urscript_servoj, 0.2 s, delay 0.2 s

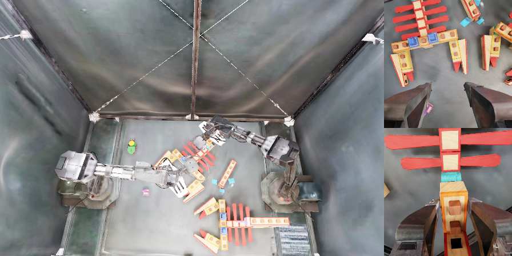R joints -34 20 -3 3 72 -80, 245 -97 105, -4 1 -100, 72 69 -2, 30. L joints -6 3 -5 13 80 -41, 0 56 252, 19 -24 -95, -83 -55 -2, 46. Camera -220 17 1235, 43 -1 -90, 2 -100 2
servoj([-0.6003, 0.3538, -0.0456, 0.0530, 1.2554, -1.3880]) # right
rq_move(143) # right
servoj([-0.1040, 0.0471, -0.0891, 0.2273, 1.3897, -0.7221]) # left
rq_move(84) # left

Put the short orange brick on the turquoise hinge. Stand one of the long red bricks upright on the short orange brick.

servoj([-0.5986, 0.3473, -0.0295, 0.0491, 1.2309, -1.3821]) # right
rq_move(255) # right
rq_move(81) # left
